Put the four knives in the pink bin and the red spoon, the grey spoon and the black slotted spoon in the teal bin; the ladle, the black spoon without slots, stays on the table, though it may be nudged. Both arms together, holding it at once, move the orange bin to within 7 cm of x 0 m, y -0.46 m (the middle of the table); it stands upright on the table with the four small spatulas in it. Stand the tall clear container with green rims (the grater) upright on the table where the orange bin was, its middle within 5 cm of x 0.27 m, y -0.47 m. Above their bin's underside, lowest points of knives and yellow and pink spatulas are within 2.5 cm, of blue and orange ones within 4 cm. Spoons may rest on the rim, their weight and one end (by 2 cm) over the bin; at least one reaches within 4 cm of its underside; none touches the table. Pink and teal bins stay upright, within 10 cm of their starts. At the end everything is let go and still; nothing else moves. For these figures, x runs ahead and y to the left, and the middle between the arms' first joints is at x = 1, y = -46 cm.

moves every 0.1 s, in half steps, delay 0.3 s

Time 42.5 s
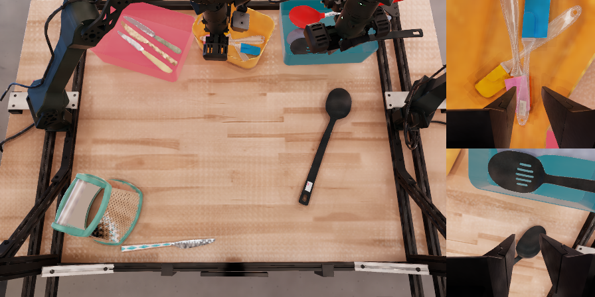C574 R569671357502600499597499525026 L500695382508598517493518402028

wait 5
R487502507500506502500 L491470511500512502500
R473506513500514504500 L480438522502524502500
R456510520499524506500 L470428535506548505500
R445512525501528508500 L464438539507566507500
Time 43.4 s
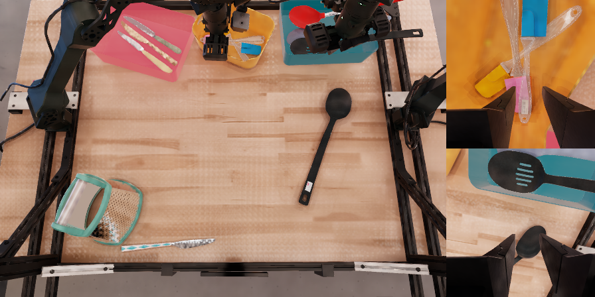C574 R569671358501600499597499525026 L500694383509598517491518402028

R437514528501534510500 L475462534511586509500
R435516530499536510500 L481480524513596509500
R433514531499536510500 L486492519515598508500
R431512531499536510500 L484494519515600508500
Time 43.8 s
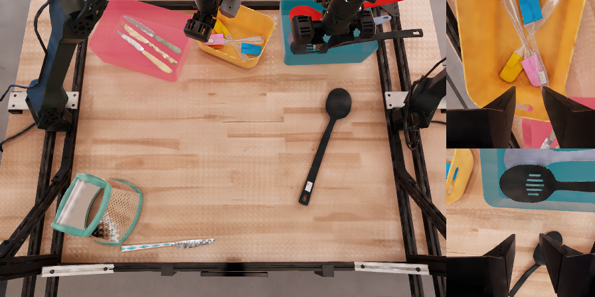C574 R559673363496600500600503506026 L493681390512598516451519415028

R431514531499536508500 L482496522515598510500
R433514531499538508500 L482496522515598510500
R439512528501534508500 L482498522513598509500
R445512527501530508500 L482500522513596509500
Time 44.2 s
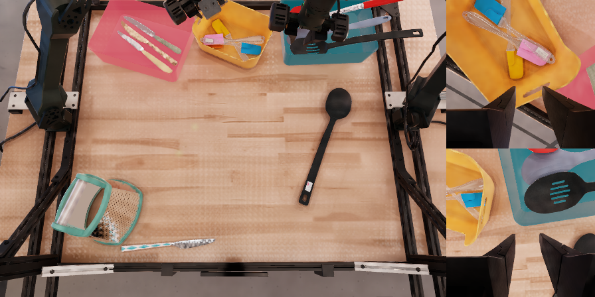C574 R545677369491600502598509480026 L491680394518598513407521469028

R460510520499522506500 L486498519511576507500
R470506515500516504500 L489500513510556505500
R483502506500508502500 L495500508504528502500
R494502501 L500498502500508500500
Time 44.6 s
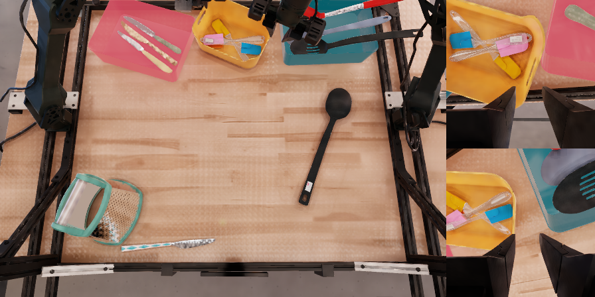C574 R534680374487599505591514460026 L487680398520598507407517533028

hold
hold
hold
hold
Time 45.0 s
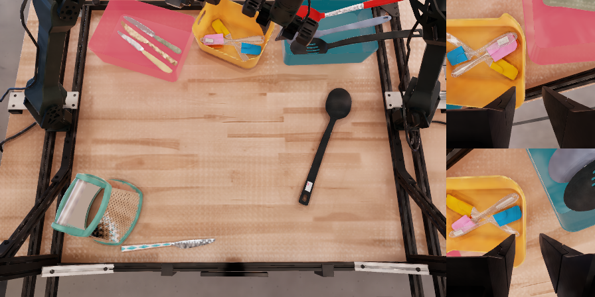C574 R532680375487599506589515457026 L486680399520598505411516543028

R498518502 L506516499
R492534503 L515532493
R491540505 L515540493
R493536505 L510538497
R496532504 L506534499
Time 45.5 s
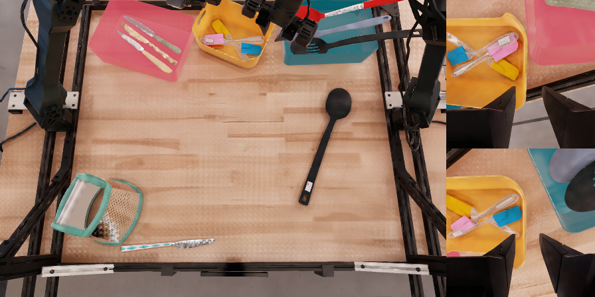C574 R532683375487599505589514457026 L488682398520598506411516544028

R496532502 L504534498
R498520502500500500474 L502520498500498500472
R498508500500500500474 L502506500500498500472
R500500502500500500486 L500500500500500500484
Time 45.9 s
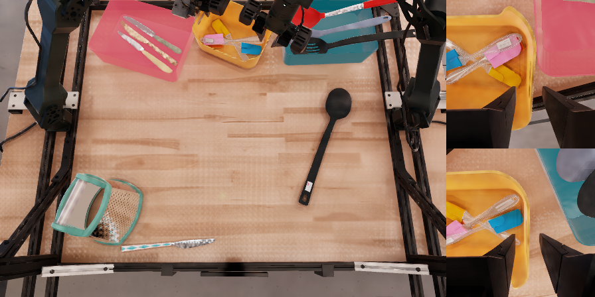C574 R531690375487599505589514457026 L489689398520598505411516544028

hold
hold
hold
R500482500 L500482498
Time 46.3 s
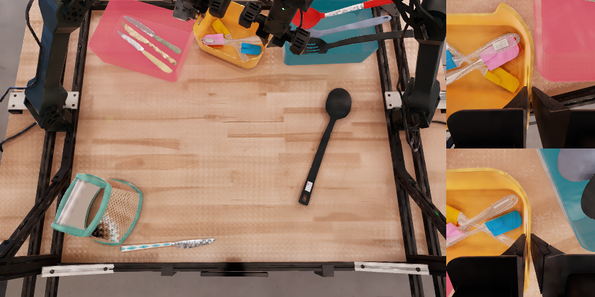C574 R531691375487599505589514457002 L489691398519598506411515543002

R502466500 L500466498
R500456500 L502454498
R502452500 L500452498
R500472500 L500470498
R500490500 L502488498
hold
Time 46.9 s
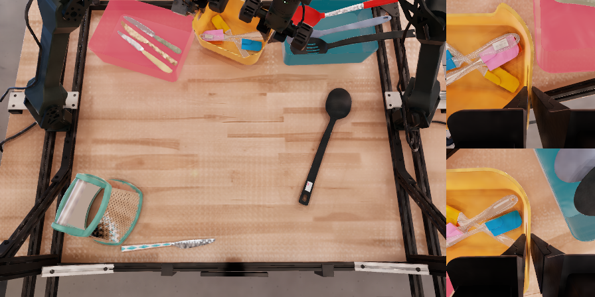C574 R531684375487599505589514457002 L489683398519598506411515543002

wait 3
R498498478 L500498476
R499496452 L499498452
R498496417 L498498415
R496498395500498500498 L499498393498498500499
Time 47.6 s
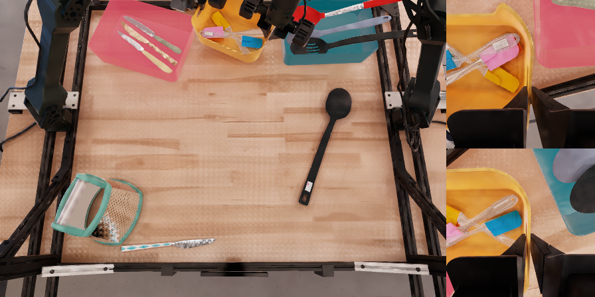C574 R531683374487599505589514457002 L489682397520598506411515543002

R498498383 L498500381
R498498381498498502498 L498500379
R500498383 L498498381
R498498383498498502498 L498500381498498500499
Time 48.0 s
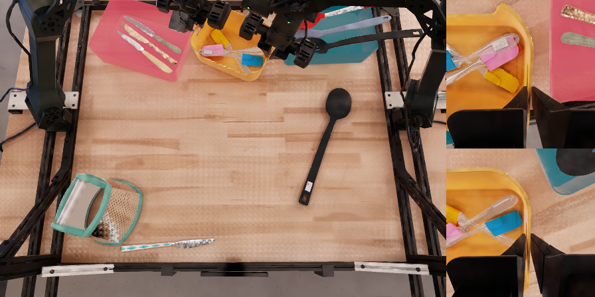C574 R530682355488599506590513458002 L488681377519598506411515542002

R498496381 L496496381
R498494381 L498494381
R497506393500498500498 L499508391498498498499
R496518403 L498520401
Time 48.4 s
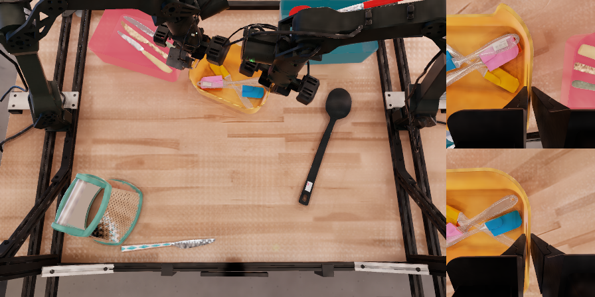C574 R530681331488599505590513459002 L487681353519598506410515541002

R497538447 L498540443
R498552482 L502550482
R498546504 L502546504
R498534502 L502532502
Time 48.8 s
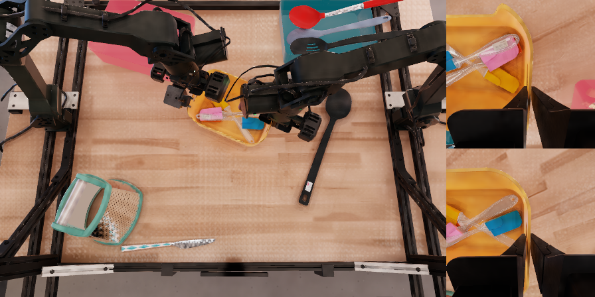C574 R530684312488599506591514460002 L487684334519598506410515541002

R498518500500500500526 L502516502500498500527
R500508502500500500526 L500506502500498500527
R500504502500500500519 L500504500500500500519
R504502502 L498502502
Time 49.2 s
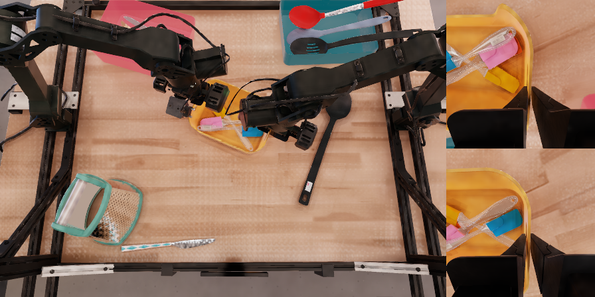C574 R530691313487599506590514460008 L488691335520598506410516541008

L496502504
L496502504
hold
hold
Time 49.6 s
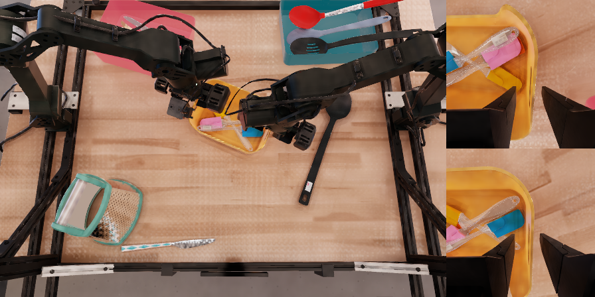C574 R529692313487599506590515460027 L488691334520598506410516541027

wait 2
R504492498 L491472491498498498500
R508484501 L483442484496496496500
R510474501 L473408471494496495500
R512468501 L467388465493494493500
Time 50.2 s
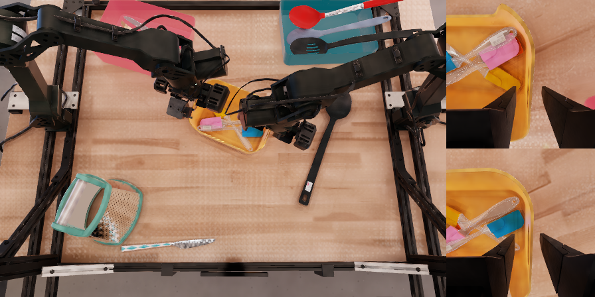C574 R530692314487599506590514460027 L487690334521598506410517541027

R518464502 L468380457493490493500
R522460502 L471382451493488493500
R530460503 L476386441496482496500
R534462503 L482388436498480496500
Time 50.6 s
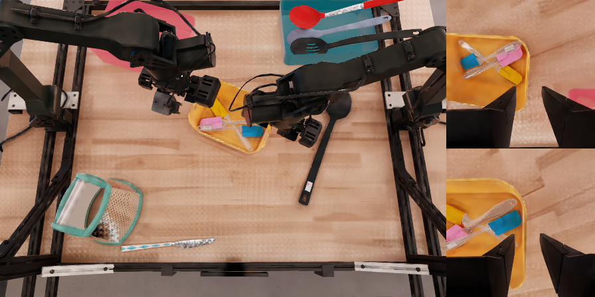C574 R533686314487599506590514460027 L482669328524597503409522536027

R540468506 L472404423484484496505
R544472506 L457422409472490499505
R546480505500500500506 L440450398451500503513
R548484507500500500506 L429470390439506504510
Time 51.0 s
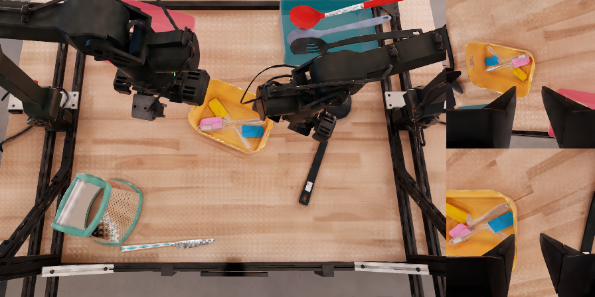C574 R539678315487599506591514460027 L477647315527596503406526523029

R550488507500500498506 L420484394435510508514
R550488505 L414488395437514510509
R548490505 L407490402453520523506
R544490504 L403492406469528533500
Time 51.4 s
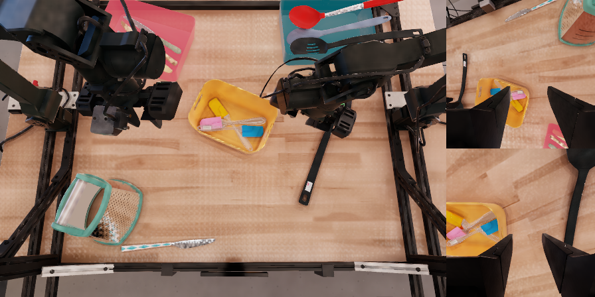C574 R548674316487599506591514460033 L464639293524591466406530514044

R536492506 L400494410474532536500
R530492505 L398496413476532536500
R524494502500500500505 L420498434481526528500
R518496502500500500505 L440498454486518523500
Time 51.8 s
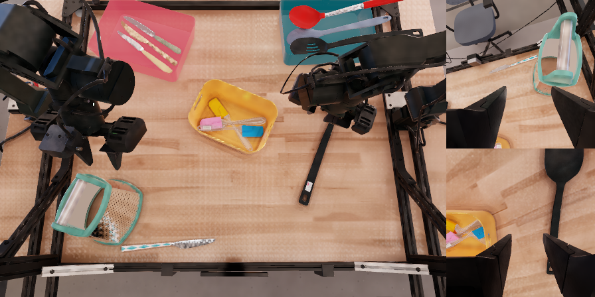C574 R557672317488599506591514460035 L444637274500581441404517523050

R510498501 L470500477493508511500
L489500491
hold
hold
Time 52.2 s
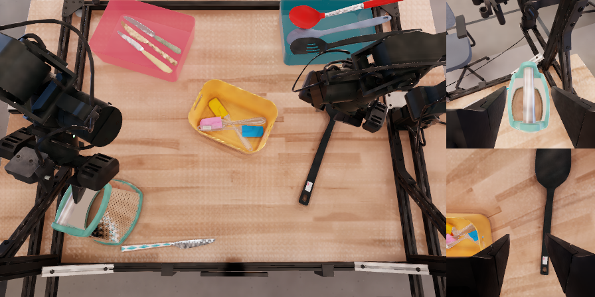C574 R561671317488599506591514460039 L432637264479572434406504534050

hold
L499528492506502505500
L498554482509504507500
L497560486508502505500
L501550492
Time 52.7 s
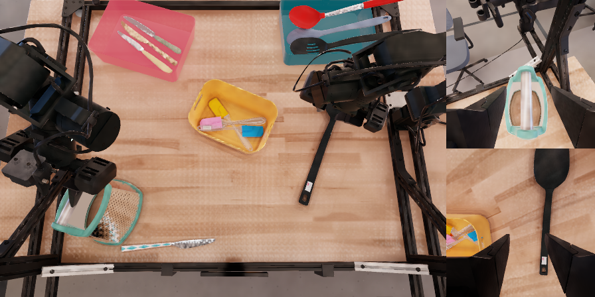C574 R561671317488599506591514460039 L432638264479573435406504534050

L500526498500500500460
L500510500500502500460
L500500500500500500463
L500500500500500500482
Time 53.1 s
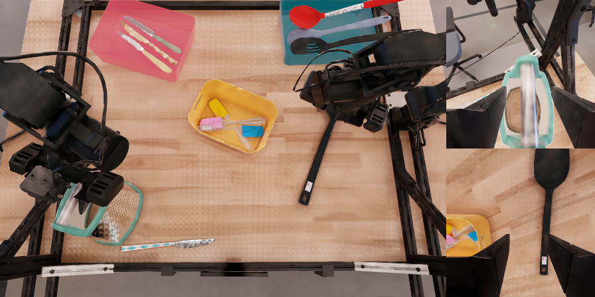C574 R561671317488599506591514460039 L432648262477575438406500535038

L500498498500500500484
L500498498500500500483
L500500500500500500483
L500474500
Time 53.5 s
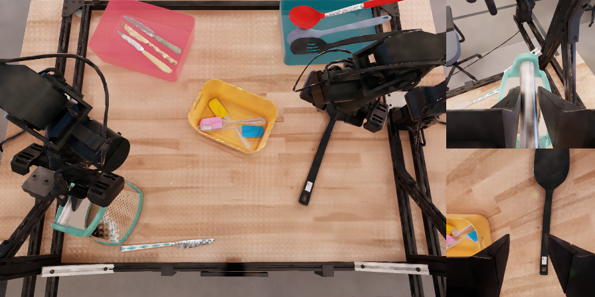C574 R561671317488599506591514460039 L431649262476575438407500536018

L500448500
L498428500
L498428500
L500456500
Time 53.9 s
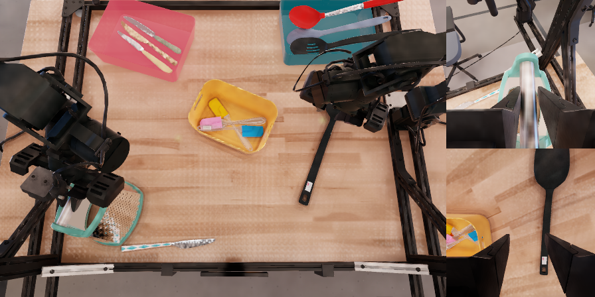C574 R561671317488599506591514460039 L432644262477575438406500535018

L500484500
hold
hold
hold
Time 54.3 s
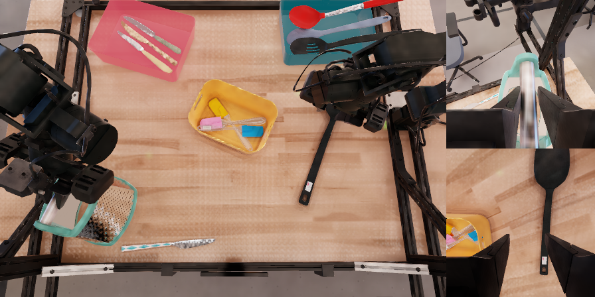C574 R561671317488599506591514460039 L431635262476575438406499535018

L518492506500490500490
L531484513500482500490
L558470524500466500490
L575462532500456502490
L586458541500450502490
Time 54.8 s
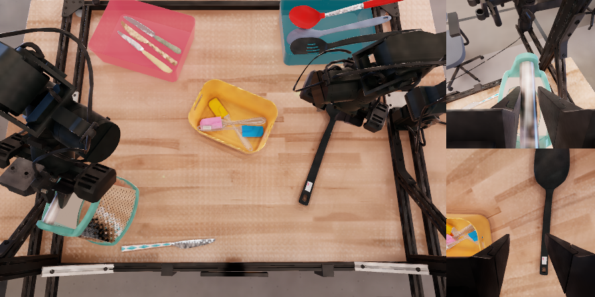C574 R561671317488599506591514460039 L435633263480575437405500530018

L588458547500446500490
L583464558500444500490
L578468566500444500490
L573478578500446500490
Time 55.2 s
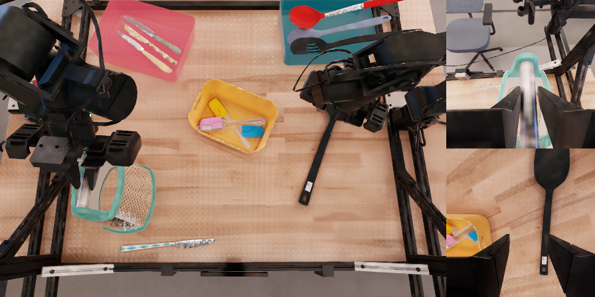C574 R561671317488599506591514460039 L451626270501575434400499498018

L568482585498446498490
L561490599498444498490
L554492606498444498490
L551496610498444498490
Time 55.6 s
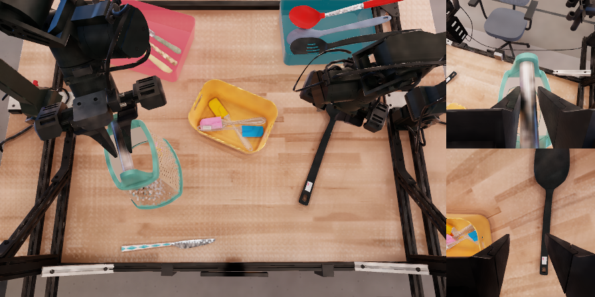C574 R561671317488599506591514460039 L466621285526575440408500460018

L549496609498446498490
L549496609498446498490
L549496609500444498490
L549496611500444498490
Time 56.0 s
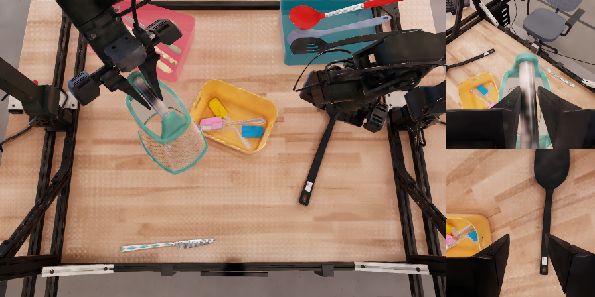C574 R561671317488599506591514460039 L477620307548574454430501428018

L549494611498444496490
L547494611498446496490
L549494611498446496490
L547492611498444496490
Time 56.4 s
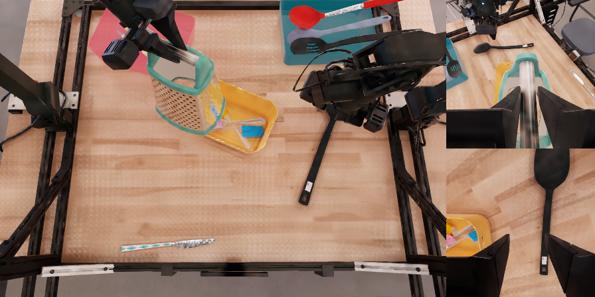C574 R561671317488599506591514460039 L486620329563574475462501407018

L547494611498444496490
L547500609498444496490
L548506607498446496490
L546524601500460500490
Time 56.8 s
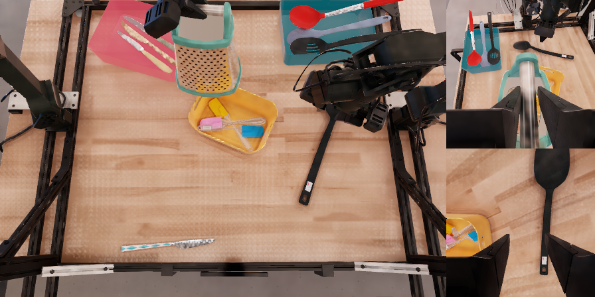C574 R561671317488599506591514460039 L496620351569573501500501400018

L545538595500474502490
L544560583501492506490
L543574575501502508490
L536578564501508506490
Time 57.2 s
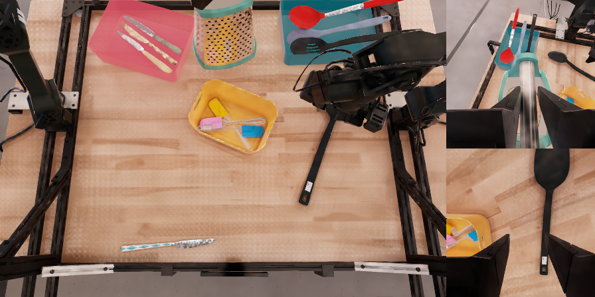C574 R561671317488599506591514460039 L506625372565573520528501404018

L530574557499508506490
L510556539
L491540525
L491528511
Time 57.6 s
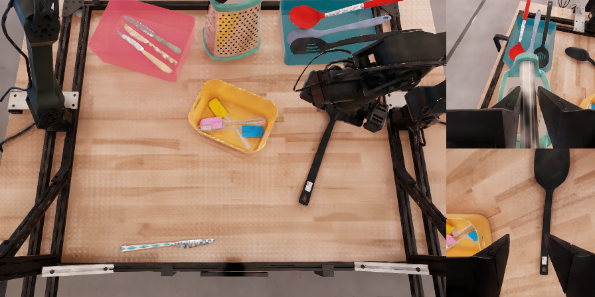C574 R561671317488599506591514460039 L513641385562576518526502403018

L498520504
L500512500502500500529
L500506500500500500529
L500504500500500500525
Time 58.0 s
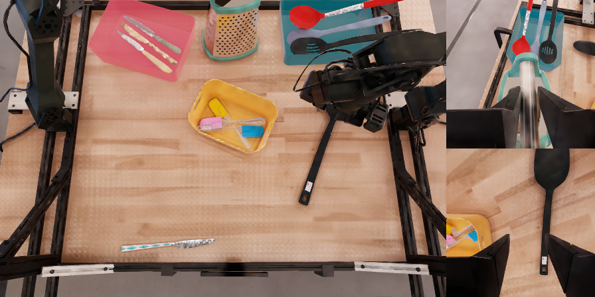C574 R561671317488599506591514460039 L512647388562576518525502403018

L500502500500500500506
hold
hold
hold
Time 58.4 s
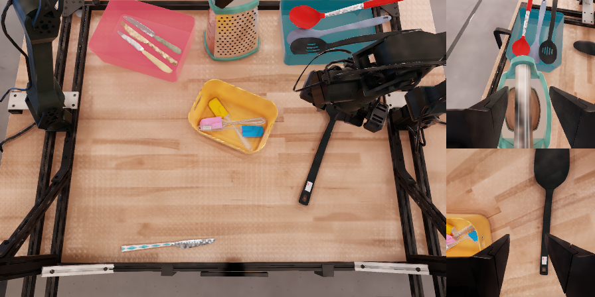C574 R561671317488599506591514460039 L512648388562576518525502403046

L480472494500494498500
L461446486498488496500
L451460451496490502500
L450490419495492508500
L459530389495498514500
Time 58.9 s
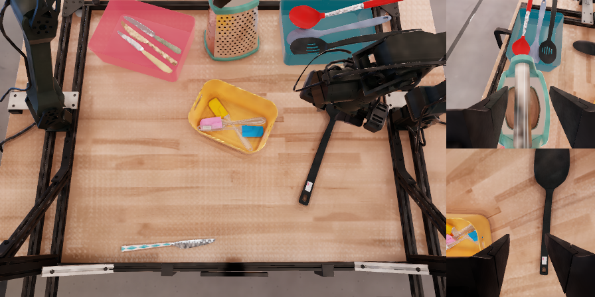C574 R561671317488599506591514460039 L509643387563575520528502404046

L462546380494502516500
L464552374494506518500
L465552372494506518500
L462552374494506518495
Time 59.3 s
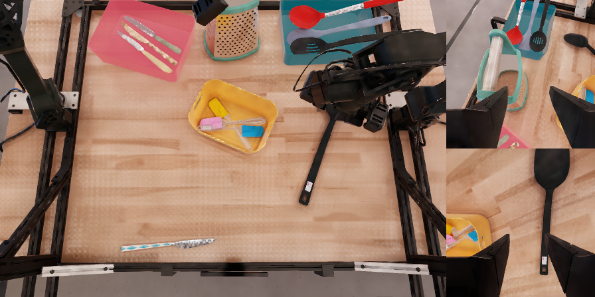C574 R561671317488599506591514460039 L500645367556581519530502405046

L462552374496506518495
L462550374496506518495
L463550372494506518500
L463550372494506518500
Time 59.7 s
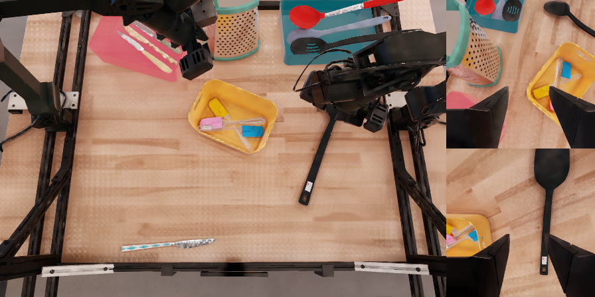C574 R561671317488599506591514460039 L492655342547587514525502403042

L463550372494506518500
L463548372496506518500
L462548374496506518500
L460550373494506520495
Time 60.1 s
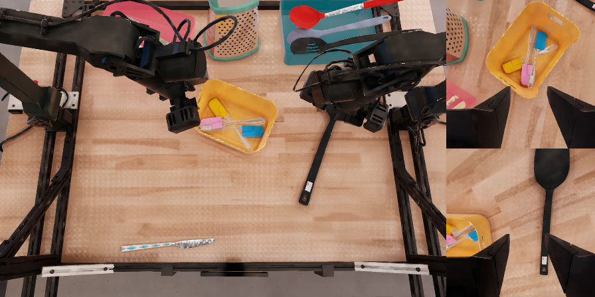C574 R561671317488599506591514460039 L484664316537593510521502402040

L463548372494506518495
L463546372494506518500
L463544370494506518500
L463546372494506520500
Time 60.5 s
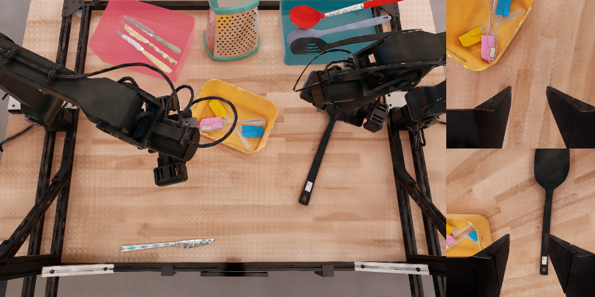C574 R561671317488599506591514460039 L477674291525597506516502401036

L463544372496506518500
L462546374496506516500
L462546374495504514500
L471546407496506518495
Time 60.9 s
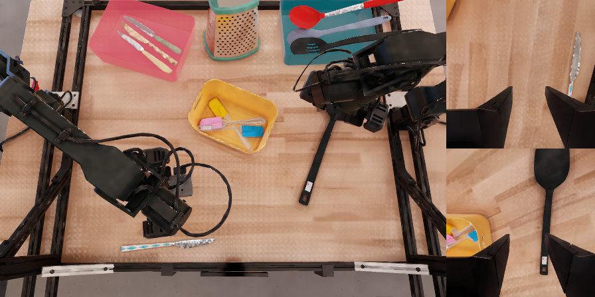C574 R561671317488599506591514460039 L469683265513599503512501401036

L480544438496506520495
L493524473499504512500
L499508490
hold
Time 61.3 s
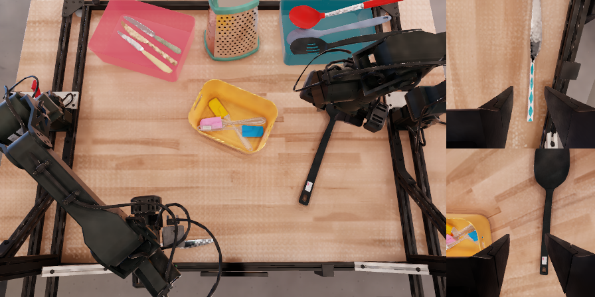C574 R561671317488599506591514460039 L463692246502600500509500400031

hold
hold
hold
L500534498
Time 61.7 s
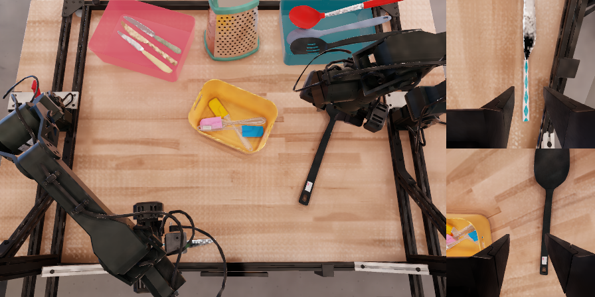C574 R561671317488599506591514460039 L463693245500600500508500400031

L500566500
L498568502
L500550500
L500524498498498500469
L500510500500498500469
L498502502500500500482
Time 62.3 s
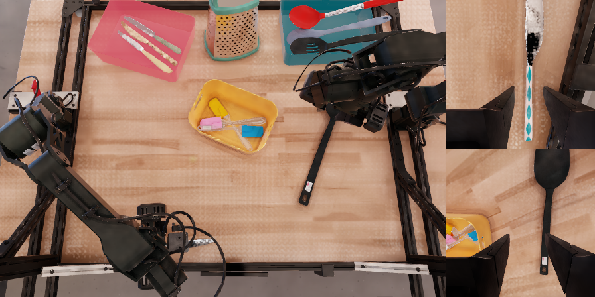C574 R561671317488599506591514460039 L463704245500600500508500400031

L500500502500500500493
L500500500500500500493
L500500500500500500493
L500472502
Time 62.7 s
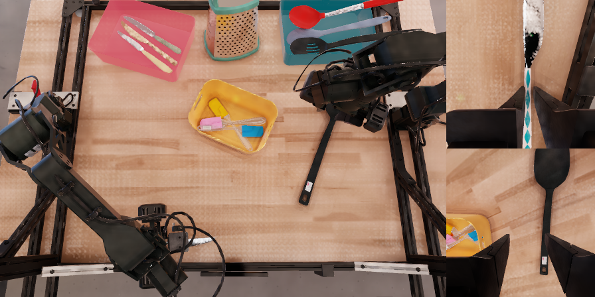C574 R561671317488599506591514460039 L462706245500600500508500400008

L500448502
L500424500
L498420500
L498450500
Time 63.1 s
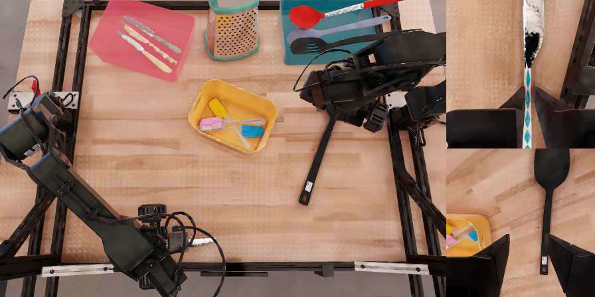C574 R561671317488599506591514460039 L463701245500600500508500400008

L500482500
hold
hold
hold
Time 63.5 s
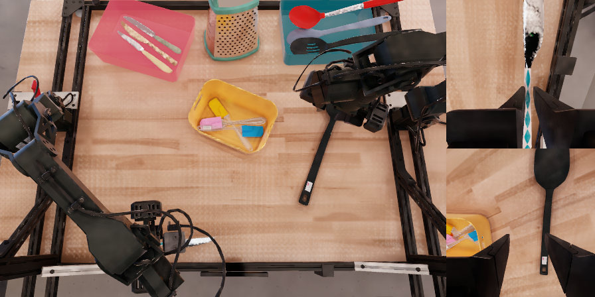C574 R561671317488599506591514460039 L463691245500600500508500400008

hold
L497486532500508500493
L492474563502516500493
L486466603502526500493
L484462623502532498493
L482472637502528498493
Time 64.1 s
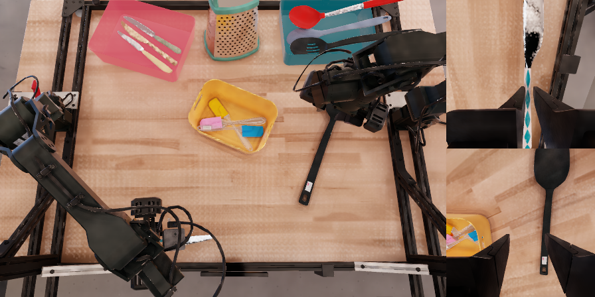C574 R561671317488599506591514460039 L462688251500600500503500400008

L482480639502524500493
L480494641502520500493
L484498641502520500493
L482502641502520500493
